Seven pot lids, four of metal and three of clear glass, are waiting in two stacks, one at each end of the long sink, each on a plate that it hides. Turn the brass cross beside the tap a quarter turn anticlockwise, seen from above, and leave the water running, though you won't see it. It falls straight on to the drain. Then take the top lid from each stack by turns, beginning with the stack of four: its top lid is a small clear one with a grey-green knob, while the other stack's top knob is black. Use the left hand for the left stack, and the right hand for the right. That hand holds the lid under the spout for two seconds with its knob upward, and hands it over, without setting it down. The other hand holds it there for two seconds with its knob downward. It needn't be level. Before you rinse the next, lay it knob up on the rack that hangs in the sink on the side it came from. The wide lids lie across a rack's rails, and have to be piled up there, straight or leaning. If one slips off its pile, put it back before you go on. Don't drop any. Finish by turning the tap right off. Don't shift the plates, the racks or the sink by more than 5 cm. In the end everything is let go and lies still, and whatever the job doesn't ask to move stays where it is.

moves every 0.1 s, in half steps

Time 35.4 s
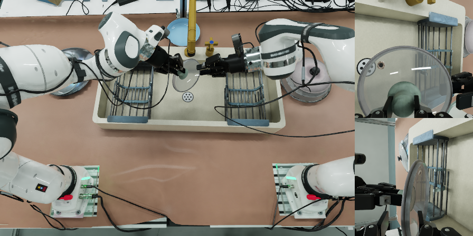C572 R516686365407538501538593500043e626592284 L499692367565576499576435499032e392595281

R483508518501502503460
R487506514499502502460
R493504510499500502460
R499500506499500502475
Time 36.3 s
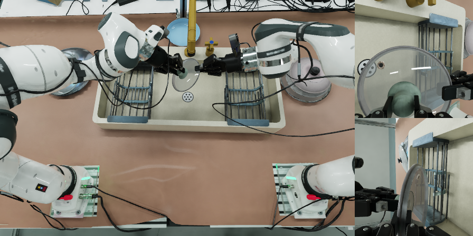C572 R514688367407537502537593500014e625593287 L499692367565576500576435500032e392595281

R503492499 L504498495
R503492499 L504498495
R503492499 L504500495
R501494498 L504500495
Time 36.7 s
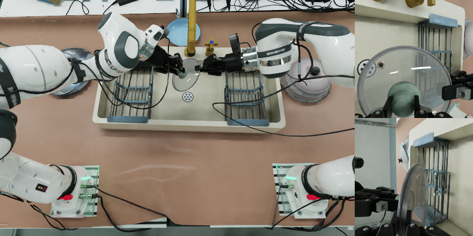C572 R514688367407537501537593500014e625593287 L499692367565576500576435499032e392595281

R501494498 L504500495498502499527
R501494498 L504502495498502499527
R501494498 L504502495498502499527
R502496496 L501502503500500500519
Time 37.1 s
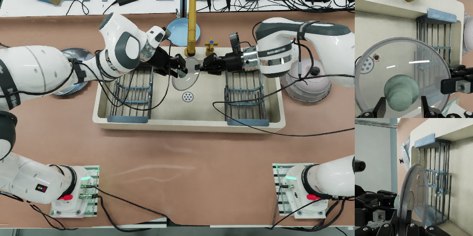C572 R513687368407536502536593500014e625593287 L501692365565576497576435499055e392595280

R503500495 L493504514500498500508
R503502493 L489504519
R503502493 L489504519
R503502495 L492504516
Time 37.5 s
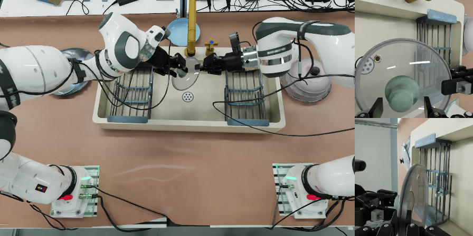C572 R513687368407536502536593500014e625593287 L500692366565576498576435499059e392595280

R503502495 L495504511
R503502495 L499504506
R503502495 L503504504
R503502495 L504504502
R503502495 L490488502
